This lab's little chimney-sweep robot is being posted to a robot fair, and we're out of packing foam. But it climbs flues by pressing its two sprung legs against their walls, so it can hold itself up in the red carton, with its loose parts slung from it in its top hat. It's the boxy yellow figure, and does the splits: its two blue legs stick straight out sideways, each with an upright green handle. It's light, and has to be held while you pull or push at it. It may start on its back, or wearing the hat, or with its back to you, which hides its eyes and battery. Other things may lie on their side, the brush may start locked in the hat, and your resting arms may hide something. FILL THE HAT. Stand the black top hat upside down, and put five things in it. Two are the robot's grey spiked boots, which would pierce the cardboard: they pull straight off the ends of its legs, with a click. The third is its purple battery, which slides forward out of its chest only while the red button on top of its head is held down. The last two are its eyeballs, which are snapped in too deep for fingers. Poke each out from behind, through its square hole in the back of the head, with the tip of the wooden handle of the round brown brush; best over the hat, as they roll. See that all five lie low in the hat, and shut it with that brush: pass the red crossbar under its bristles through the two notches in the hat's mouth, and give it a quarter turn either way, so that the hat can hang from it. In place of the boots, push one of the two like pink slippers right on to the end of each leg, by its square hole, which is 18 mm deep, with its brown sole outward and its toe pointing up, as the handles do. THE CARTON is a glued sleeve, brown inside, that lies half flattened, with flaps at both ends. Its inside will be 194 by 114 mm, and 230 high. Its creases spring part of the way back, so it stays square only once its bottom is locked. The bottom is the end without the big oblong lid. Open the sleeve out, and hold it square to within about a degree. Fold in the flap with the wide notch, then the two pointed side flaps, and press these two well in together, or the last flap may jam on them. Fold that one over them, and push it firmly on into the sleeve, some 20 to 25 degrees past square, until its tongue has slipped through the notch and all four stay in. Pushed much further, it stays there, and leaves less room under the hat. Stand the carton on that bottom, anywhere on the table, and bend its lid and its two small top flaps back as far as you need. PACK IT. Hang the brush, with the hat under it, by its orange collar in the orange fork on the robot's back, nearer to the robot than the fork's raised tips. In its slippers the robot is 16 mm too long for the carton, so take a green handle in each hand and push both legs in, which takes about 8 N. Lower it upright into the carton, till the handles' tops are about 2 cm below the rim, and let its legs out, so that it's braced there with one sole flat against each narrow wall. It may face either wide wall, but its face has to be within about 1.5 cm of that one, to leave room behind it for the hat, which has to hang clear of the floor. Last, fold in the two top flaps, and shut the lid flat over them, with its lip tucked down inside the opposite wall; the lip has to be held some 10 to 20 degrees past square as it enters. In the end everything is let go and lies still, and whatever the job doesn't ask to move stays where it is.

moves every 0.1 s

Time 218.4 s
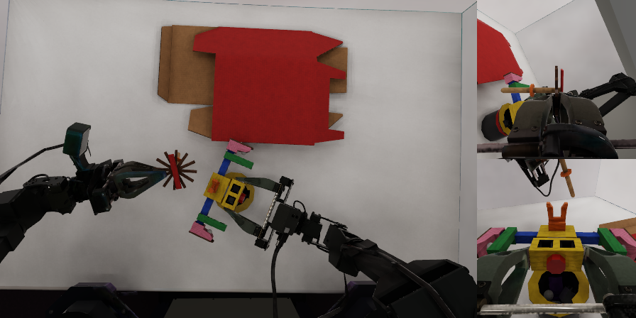C586 R500684242410522538461499408059 L472657255598500517491586550004

R501486488493504495490 L500495500560501510498
R501488487491506494490 L500496500560501510498
R501490485488508492490 L500496500560500510498
R502493483486509491490 L500495501560500510498
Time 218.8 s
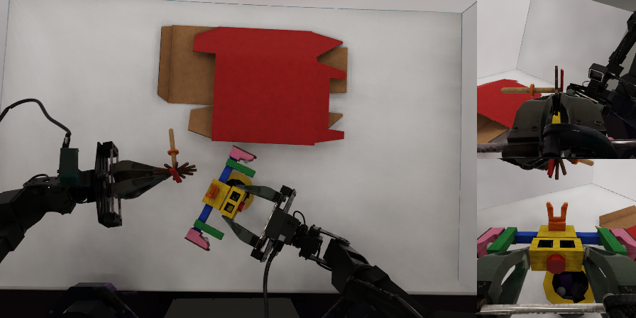C586 R500679238415533541454492412059 L472656254599500516485523596004

R503495483486509490490 L500496501559500510498
R503496485487509490490 L500496501559500510498
R503498485487510491490 L500497500558500509498
R503498485487510491490 L500496500558500510498
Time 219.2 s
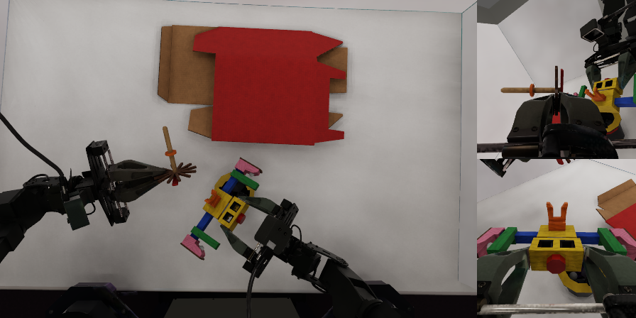C586 R500677232425549543443485419059 L472656254599501515487447584004

R503499485486509491490 L500497501558500509498
R503498487486509491490 L501497500558500509498
R501497490487510491490 L500497501557500510498
R499496490488510492490 L500498501557500510498
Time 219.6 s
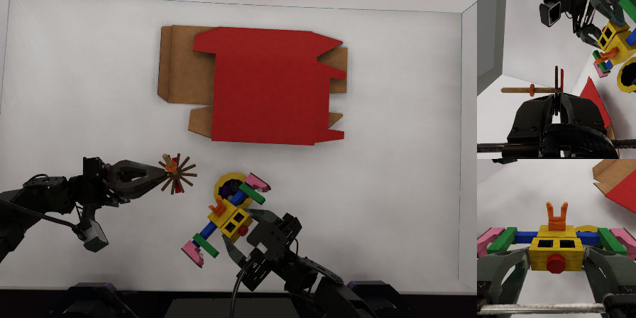C586 R501677227436565542433480429059 L472657254599502515498402522004

R498496490488509492490 L500498501535500506498
R497496490487509493490 L500498501513499502498
R497497491487509492490 L500498500
R497496492488509492490 L500498501
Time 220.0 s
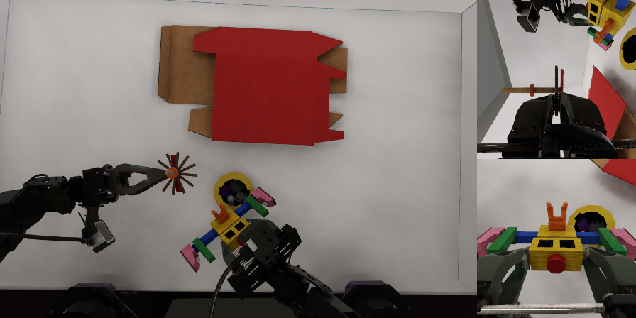C586 R501677223448577536423476441059 L472657254599502516502400500004

R497497492488508492490
R496497493488508492490
R496499493488509493490
R496501492488509492490
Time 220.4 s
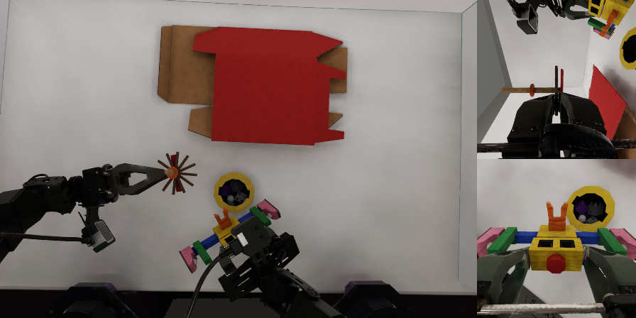C586 R501677220460587529415477452059 L472657254599502516502400500004

R496504492487509491490
R496504493487509491490
R497505493487509491490
R496505493487509492490
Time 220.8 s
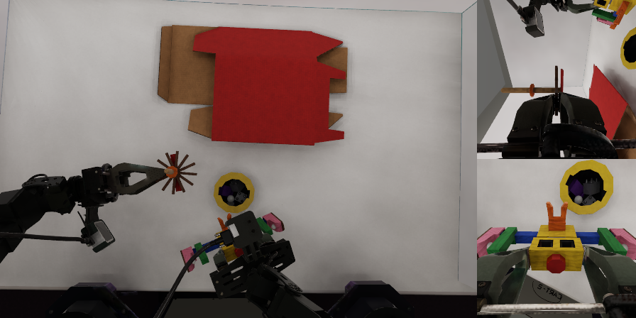C586 R501678217472594519408480466059 L472656254599502516502400500004

R496506493487508492490
R496506494487508492490
R497508493486510491490
R497509494484511490490
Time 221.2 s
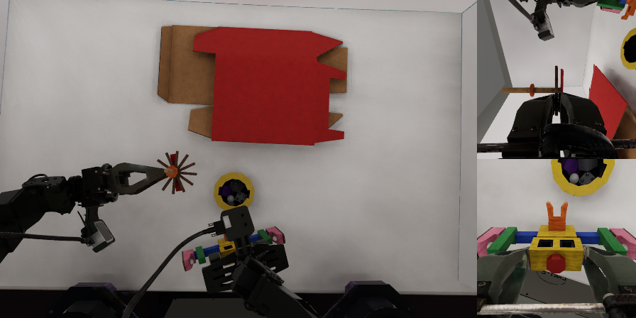C586 R500681214484599505404485478059 L472656254599502516502400500004

R497510494484511489490
R497510495484512489490
R497511495486510491490
R498511496487509492490
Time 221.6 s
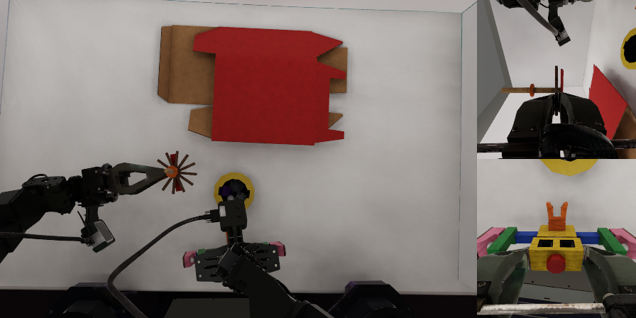C586 R499686211496599489401495491059 L472656254599502516502400501004

R497511498490508494490
R498511499492507495490
R498512500495504497490
R498511501497503498490
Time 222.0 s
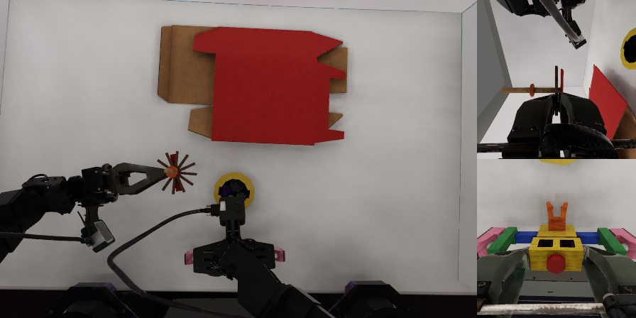C586 R499691210501598480400500497059 L472656254599502516502400501004

R498509502
R498507503
R498507503
R498507503
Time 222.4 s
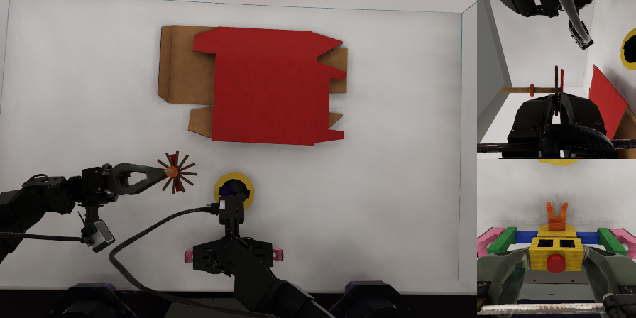C586 R498694210501598480400501498059 L472656254599502516502400501004

R499507503
R500507502
R501506502
R502504501
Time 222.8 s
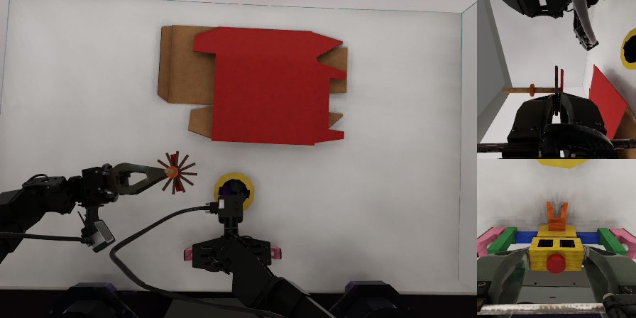C586 R498696211500598480400500498059 L472656254599502516502400501004

R502502501
R502501500
R503501500
R503500501
R503500501
R503500500
R503501500
R502500501
R503501500
R502500500
R502500500
R502500500
R502501500
R502501500
R502500500
R502501500
R502501500
R502500500
R502500500
R502500500
R502501499
R502501500
R502501500
R502501500
R502500500
R502501500
R502504500
R502507500
R502507500
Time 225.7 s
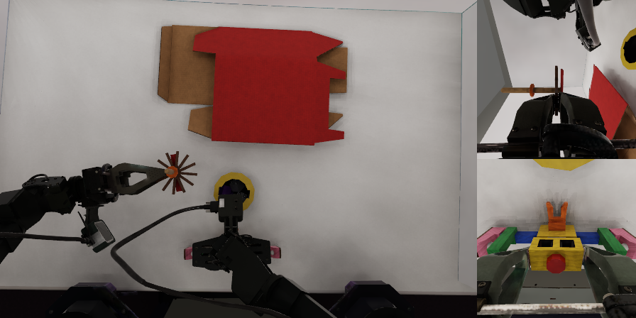C586 R498697211500598480400500498059 L472656254599502516502400501004

R503508499
R502508500
R503507499
R503508499
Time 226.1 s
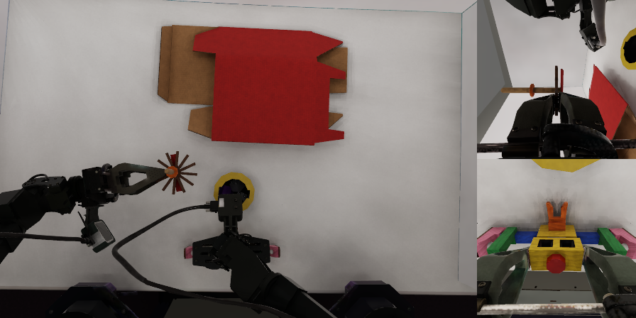C586 R498699211500598480400500499059 L472656254599502516502400501004

R503509499
R500500500500500500490
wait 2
R501499499
R501498499
R502497500
R502497500
R502497500500500500506
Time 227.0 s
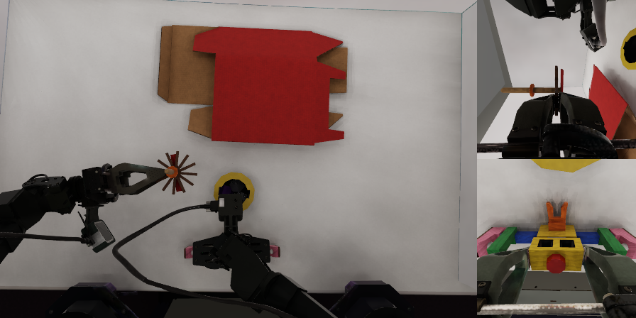C586 R498699211500598480400500499059 L472656254599502516502400501004

R502498499
R502498499500500500514
R502498500500500500506
R501497499500500500505
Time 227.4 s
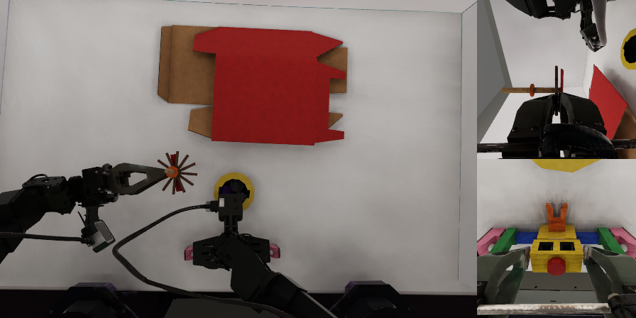C586 R498699211500598480400500499064 L472656254599502516502400501004

R502497500
R502497500
R501497499
R502497499
R501497499
R502491500
R502485501
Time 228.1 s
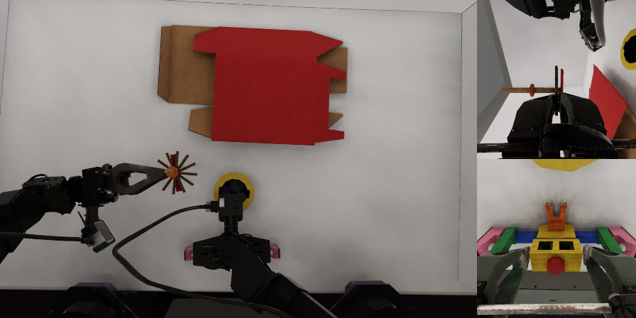C586 R498698211500598480400500498064 L472656254599502516502400501004

R501472503
R501463505
R499456508
R498455509
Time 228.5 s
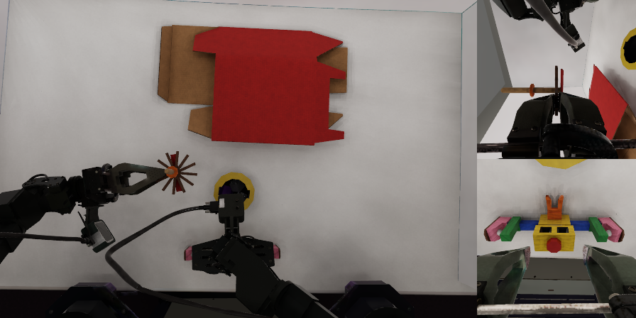C586 R499687212501598479400501497064 L472656254599502516502400501004

R501465511508498504500
R505476512515495506500
R508483512519493507500
R509487509520492507500
